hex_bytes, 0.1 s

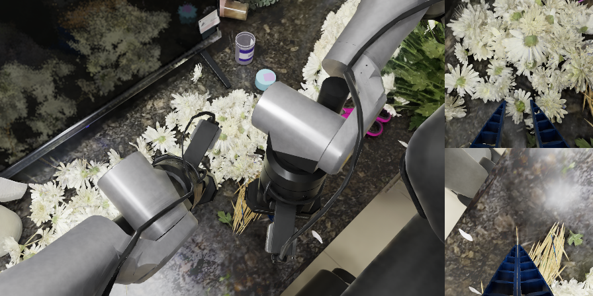R 97 643 183, -1 99 -13, -99 0 13, 1. L -59 651 275, 11 83 55, 90 15 -41, 35. Camera 675, 0 89 45, 100 0 0

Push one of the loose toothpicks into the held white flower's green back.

8008297737BA8AB826FFF81B8057987FA8047FFAD0
